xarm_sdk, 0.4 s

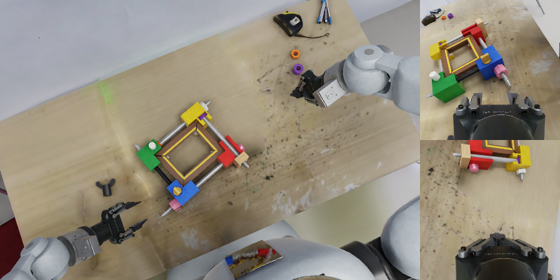R 392 -317 139, 28 27 -92, 92 19 34, 0. L 278 186 70, 12 -71 -69, -96 10 -27, 50. Camera 145 41 1239, 20 -9 -98, -42 -91 0
right.set_servo_cartesian([391.5, -317.0, 138.9, 159.7, -11.3, 105.6])
right.set_gripper_position(0)
left.set_servo_cartesian([278.2, 185.7, 70.3, -158.5, -41.8, -110.9])
left.set_gripper_position(414)

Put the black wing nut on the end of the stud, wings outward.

right.set_servo_cartesian([391.5, -317.1, 138.9, 159.7, -11.3, 105.6])
left.set_servo_cartesian([307.8, 218.9, 77.9, -155.0, -34.1, -128.0])
left.set_gripper_position(417)
